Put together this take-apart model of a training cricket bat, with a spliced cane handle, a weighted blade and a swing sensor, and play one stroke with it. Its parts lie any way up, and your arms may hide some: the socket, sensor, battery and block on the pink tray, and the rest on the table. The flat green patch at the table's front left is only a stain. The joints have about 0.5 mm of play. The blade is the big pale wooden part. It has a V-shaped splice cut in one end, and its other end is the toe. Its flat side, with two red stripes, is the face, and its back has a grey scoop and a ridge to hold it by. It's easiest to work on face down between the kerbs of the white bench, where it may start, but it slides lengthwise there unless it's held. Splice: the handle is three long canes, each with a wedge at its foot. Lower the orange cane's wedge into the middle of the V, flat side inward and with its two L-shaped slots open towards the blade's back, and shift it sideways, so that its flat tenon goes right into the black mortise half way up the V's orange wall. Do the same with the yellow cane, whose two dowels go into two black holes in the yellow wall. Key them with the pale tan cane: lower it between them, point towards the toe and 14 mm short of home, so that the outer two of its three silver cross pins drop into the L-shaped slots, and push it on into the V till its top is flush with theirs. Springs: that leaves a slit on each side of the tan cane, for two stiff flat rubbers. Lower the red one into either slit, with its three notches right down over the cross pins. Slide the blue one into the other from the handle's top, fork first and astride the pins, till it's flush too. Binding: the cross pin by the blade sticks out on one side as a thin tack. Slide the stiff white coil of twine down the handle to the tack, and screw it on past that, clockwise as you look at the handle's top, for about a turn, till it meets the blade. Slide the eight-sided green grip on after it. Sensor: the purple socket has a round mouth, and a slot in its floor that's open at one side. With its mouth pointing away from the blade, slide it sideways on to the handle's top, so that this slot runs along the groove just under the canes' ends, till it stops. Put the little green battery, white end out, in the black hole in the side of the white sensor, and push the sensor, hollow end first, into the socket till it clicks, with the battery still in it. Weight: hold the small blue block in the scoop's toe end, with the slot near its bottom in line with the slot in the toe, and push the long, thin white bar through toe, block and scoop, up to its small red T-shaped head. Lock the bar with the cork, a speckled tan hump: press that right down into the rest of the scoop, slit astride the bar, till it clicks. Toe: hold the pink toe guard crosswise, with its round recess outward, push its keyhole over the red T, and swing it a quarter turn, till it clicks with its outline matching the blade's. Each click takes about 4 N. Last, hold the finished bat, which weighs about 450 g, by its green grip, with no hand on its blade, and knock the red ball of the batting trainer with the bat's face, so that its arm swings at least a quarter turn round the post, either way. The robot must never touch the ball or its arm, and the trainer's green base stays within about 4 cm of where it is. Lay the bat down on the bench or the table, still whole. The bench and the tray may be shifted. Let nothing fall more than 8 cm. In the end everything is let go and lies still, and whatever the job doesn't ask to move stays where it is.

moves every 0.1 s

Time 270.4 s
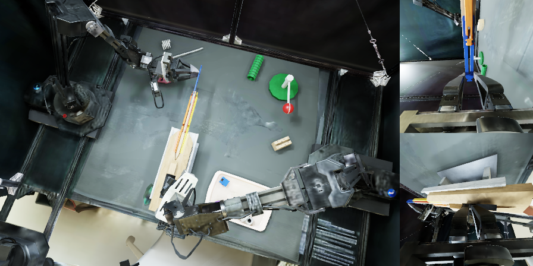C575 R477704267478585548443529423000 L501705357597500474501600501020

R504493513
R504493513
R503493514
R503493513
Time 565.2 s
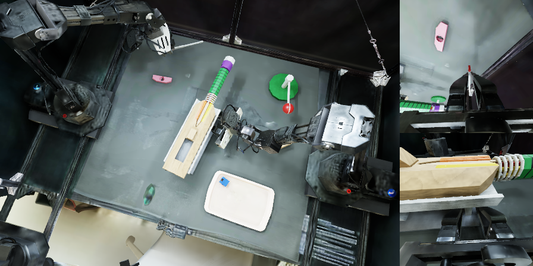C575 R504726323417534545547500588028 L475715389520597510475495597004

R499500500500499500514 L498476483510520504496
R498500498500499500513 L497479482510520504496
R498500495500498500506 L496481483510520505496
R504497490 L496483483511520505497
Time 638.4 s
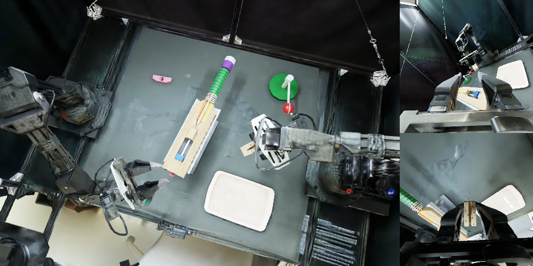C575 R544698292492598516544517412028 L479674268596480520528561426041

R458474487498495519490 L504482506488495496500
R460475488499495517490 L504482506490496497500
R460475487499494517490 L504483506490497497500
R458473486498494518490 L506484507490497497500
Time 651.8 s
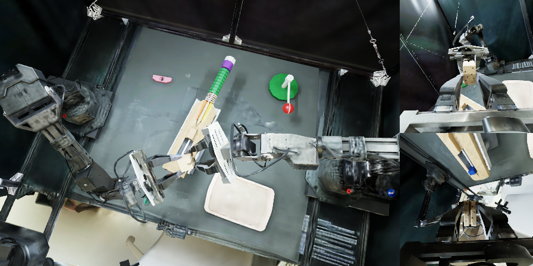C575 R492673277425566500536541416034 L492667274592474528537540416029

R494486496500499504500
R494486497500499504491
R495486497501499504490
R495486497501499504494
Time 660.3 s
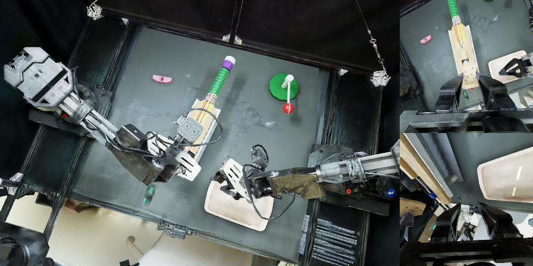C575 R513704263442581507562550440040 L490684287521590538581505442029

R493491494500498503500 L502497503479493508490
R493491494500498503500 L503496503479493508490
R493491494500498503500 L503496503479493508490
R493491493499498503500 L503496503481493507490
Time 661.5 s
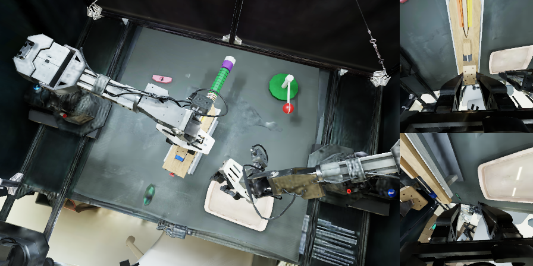C575 R513704263442581507562550440040 L490689289497600500589502454029

R493491494499498503500 L502503499
R493491494500498503500 L502501499
R493491495500499503500
R493491494500499503500 L502497500
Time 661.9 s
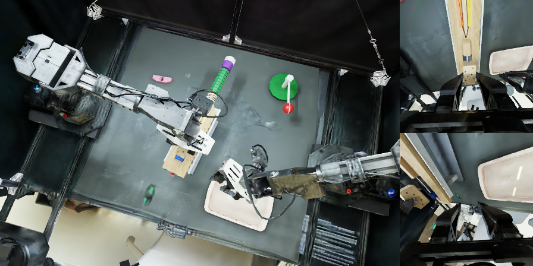C575 R512704263441581507562550440040 L490690289498600500589502454029

R494491494500498503500 L501497500
R494491494500498503500 L501497500
R494491494499498503500 L501497500
R494492494499498502500 L501497500
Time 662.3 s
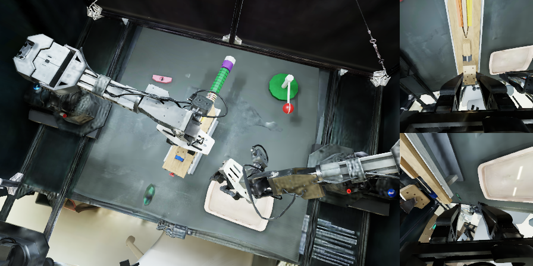C575 R512704263441581507562550439040 L490690289498600500589502454029

R494492494499498502500 L501496500
R493491495500498503500 L501496500
R493491495500498503500 L501496500
R493491495500498503500 L501496500
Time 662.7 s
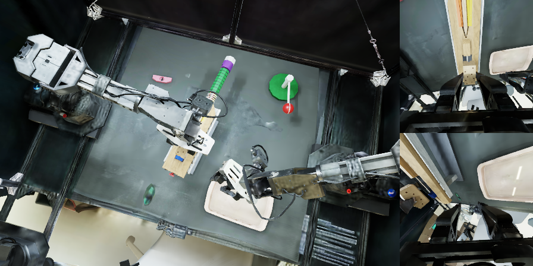C575 R513704263442581507562550440040 L490690289498600500589502454029

R493491495500498503500 L501496500
R493491495500498503500 L501496500
R493491495500499503500 L501497500
R493491495500499503500
R493491495500498503500
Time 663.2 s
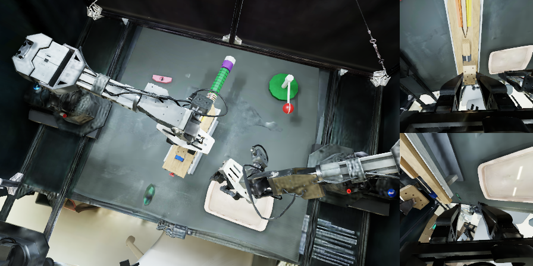C575 R512704263441581507562550440040 L490689289499600499589501454029

R494491494500498503500
R494492494500498503500
R494492494499498502500
R494492493499498502500
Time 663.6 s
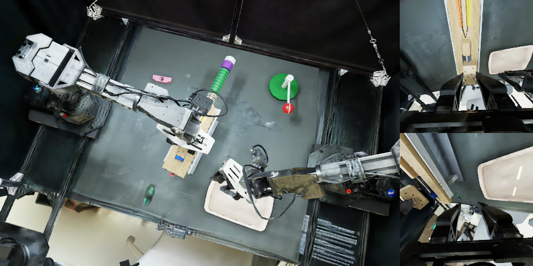C575 R512704263441581507562550440040 L490689289499600499589501454029

R494491494500498503500
R493491495500498503500
R493491494500498503500
R494491494499499503500
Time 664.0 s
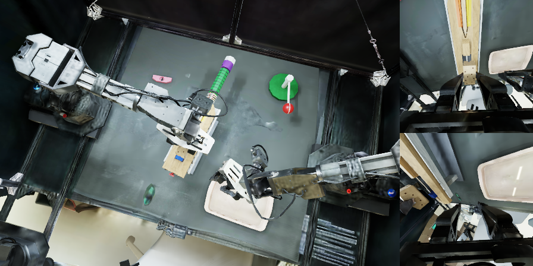C575 R512704263441581507562550440040 L490689289499600499589501454029

R494491494500498503500
R494491494500498503500 L500501502501499499490
R494491494500498503500 L500503504
R494492494499498503500 L499505506502498499490
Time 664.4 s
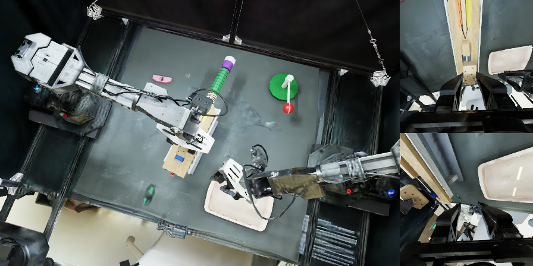C575 R512704263441581507562551440040 L490690290500600499589500454029

R494492494499498502500 L499506507503498500490
R494492494 L499505506503498500490
R494491495500498503500 L499505505
R493491495500498503500 L499506503
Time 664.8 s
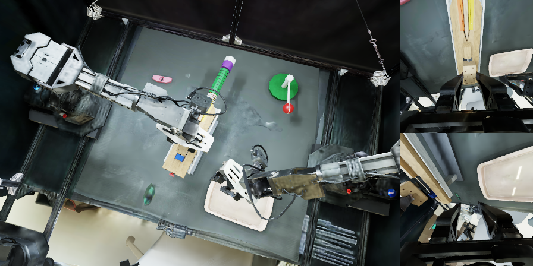C575 R513704263442581507562550440040 L490691291500600501589500455029

R493491495500499503500 L499505502
R493491495500499503500 L499504502
R493491495500498503500 L499503502
R493491494500498503500 L499502502
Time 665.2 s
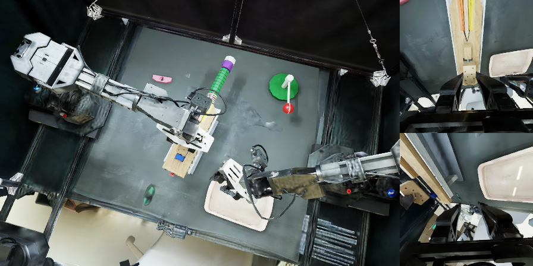C575 R512704263441581507562550440040 L490692291500600502589500455029

R493491494500498503500 L499502502
R494491494499498503500 L499501502
R494492494499498502500 L499501502
R494491494500498503500 L499501502
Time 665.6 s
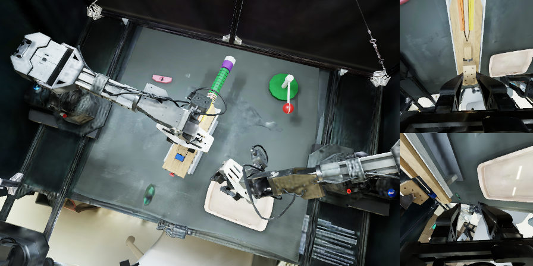C575 R512704263441581507562550440040 L490692291500600502589500455029

R493491495500498503500 L499501502
R493491495500498503500 L499501502
R494491495
R494491495
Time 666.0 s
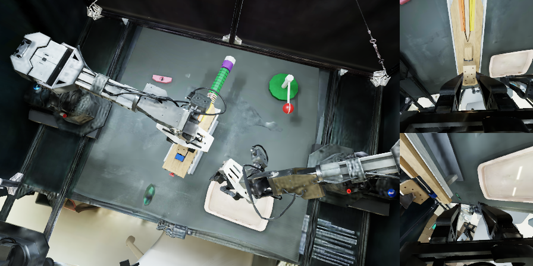C575 R512704263441581507562550440040 L490692292500600502590501456029

R494491495
R494491495
R494491495
R494492495
R495493496
R498496497
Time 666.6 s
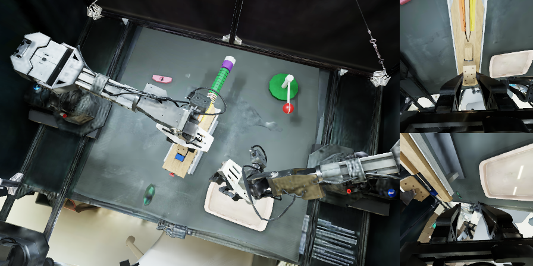C575 R511703262440580506562551440040 L490692292500600502590501456029

R498497498
R498497498
R498497498
R498497498
R498497498
R498497498
R498497498
R499497499
R500498499
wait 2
L501502500
L500503499
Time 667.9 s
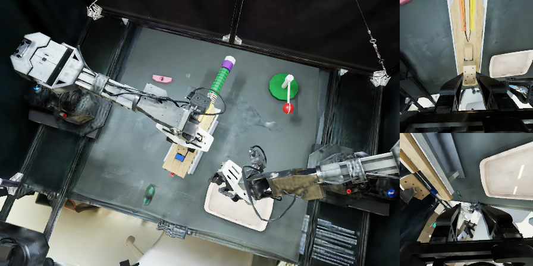C575 R511702262440579506562552441040 L490692292500600502590501456029

L500504500
L500505500
L500505499
L500505499
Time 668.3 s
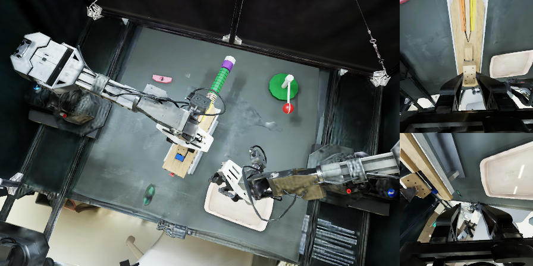C575 R511702262439579506562552441040 L490693292500600502590501456029

L500506499
L500507499
L500507499
L500507500
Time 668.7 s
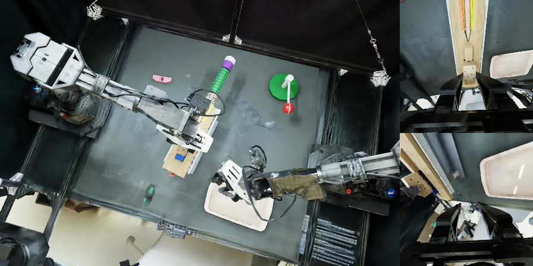C575 R511702262439579506562552441040 L490695292500600502590500456029

L500508500
L501508500
L501509500
L500510501
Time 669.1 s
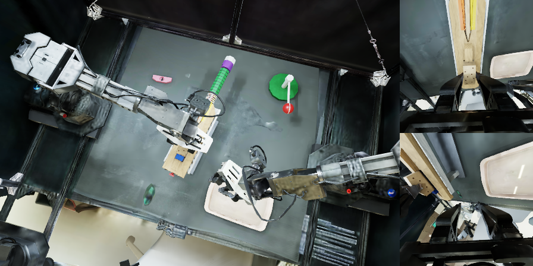C575 R511702262439579506562552441040 L490696292501600502590500456029

L500511501
L500511500
L501511500
L501512500
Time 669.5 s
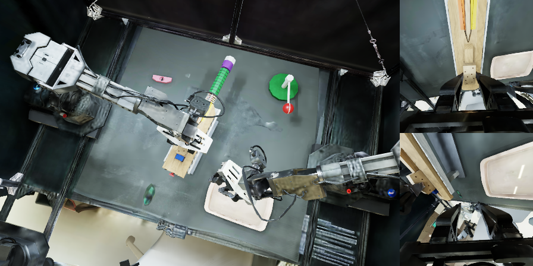C575 R511702262439579506562552441040 L490698292501600501590500456029

L500511501
L500509501
L500508501
L500507501
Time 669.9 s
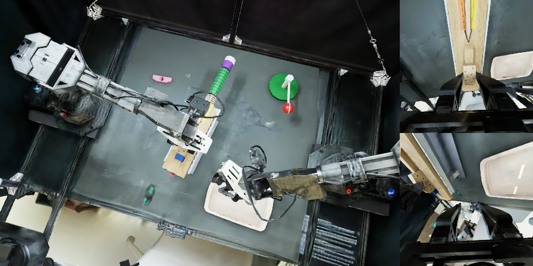C575 R511702262439579506562552441040 L490699292501600501590500456029

L501507501
L501507501
L501506501
L501506501
L501506501
L501504501
L501503500
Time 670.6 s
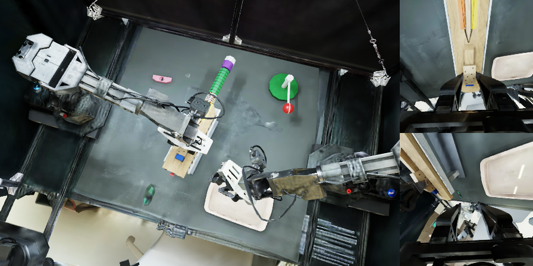C575 R511702262439579506562552441040 L490700292500600502590501456029

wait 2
L500502500
L500503500
L500505500
L500506500
L500506500
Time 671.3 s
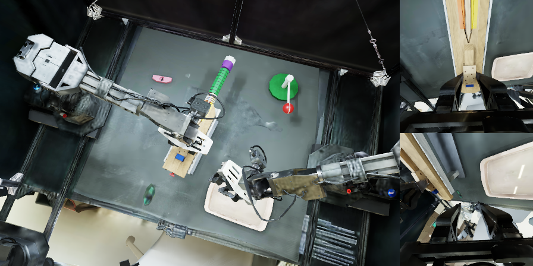C575 R511702262439579506562552441040 L490701292500600502590501456029

L500505501
L500504501
L500504501
L500504501
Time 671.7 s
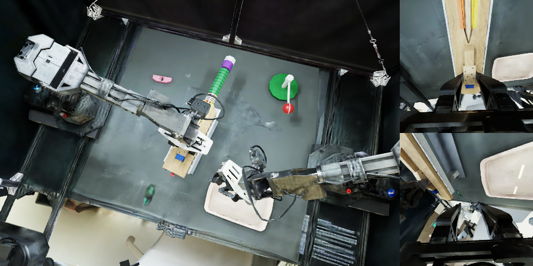C575 R511702262439579506562552441040 L490702292500600502590501456029

L499506501
L499507501
L499507501
L500507501
L500507501
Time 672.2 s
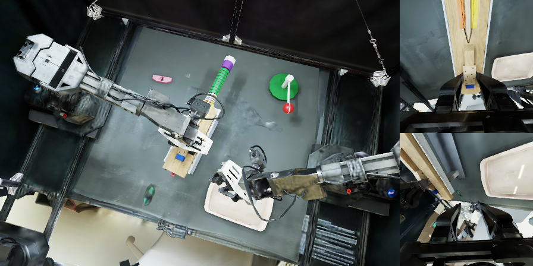C575 R511702262439579506562552441040 L490702292501600502590500456029

L500507501
L500500500
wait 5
L500501500500500500514
hold
L500500500500500500514
hold
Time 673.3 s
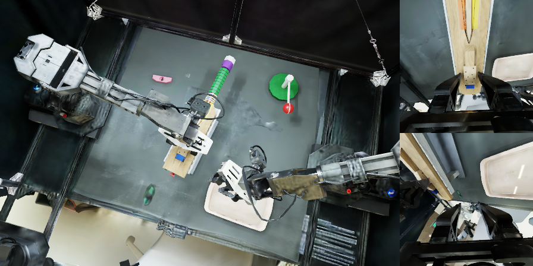C575 R511702262439579506562552441040 L490702292500600502590501456042

L500499499
L500498498
L500489498
L500480498
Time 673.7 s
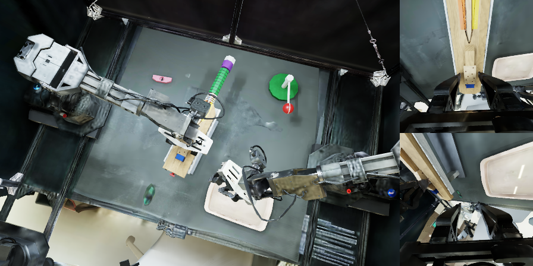C575 R511702262439579506562552441040 L490701292500600503590501456044

L500468500
L500460501499498499500
L497466512501491499500
L494474520503485500500
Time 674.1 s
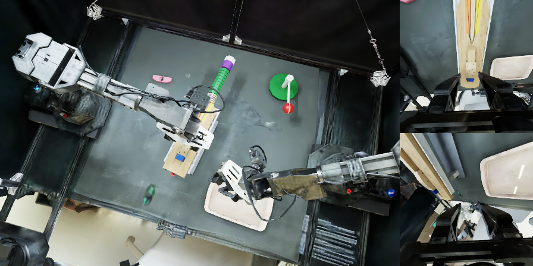C575 R511702262439579506562552441040 L489693295497600505593504463044

L493484527504481500500
L492489529504480500500
L490495531505480501500
L489498531505480502500
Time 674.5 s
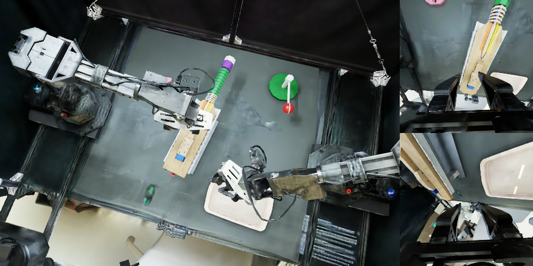C575 R511702262439579506562552441040 L488691306493599510599508488044

L489501530505479502500
L489501530505479502500
L488503531505479502500
L489504531505480502500
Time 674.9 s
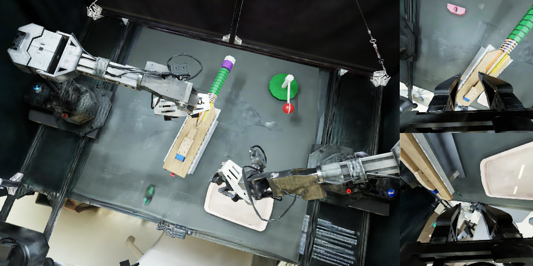C575 R511702262439579506562552441040 L485694317487598515598511516044

L489505531505480502500
L488506530505479503500
L488508530505479503500
L488509530505479503500
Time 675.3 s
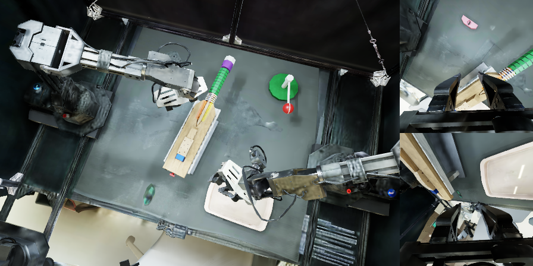C575 R511702262439579506562552441040 L482697329479596517590512543044

L488512529505480503500
L488514529505480504500
L489517529505479504500
L489518529505479504500
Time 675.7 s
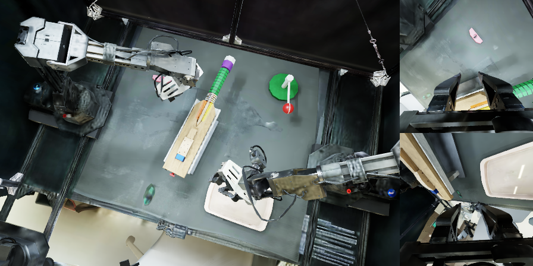C575 R511702262439579506562552441040 L479702340472594517574510566044

R495490509498499497500 L490517525505482504500
R491478518498497493500 L491515521504485504500
R488471527496498492500 L491514518503487503500
R492479522496500494500 L493509512502491502500
